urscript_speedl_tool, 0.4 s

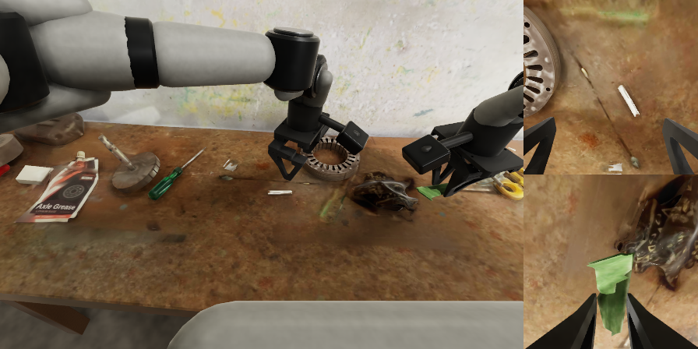R 305 325 289, -1 100 0, -26 0 96, 24. L 71 351 378, 0 100 -2, -50 -2 -86, 89. Base. Camera 434, 0 72 70, 100 0 0

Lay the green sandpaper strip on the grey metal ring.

speedl(in_tool([0.023, 0.052, 0.007, 0.00, -0.01, 0.02]), a=5) # right
rq_move(255) # right
speedl(in_tool([-0.081, 0.121, -0.036, 0.00, 0.00, 0.00]), a=5) # left
rq_move(1) # left
set_base([0.000, 0.000, 0.000])
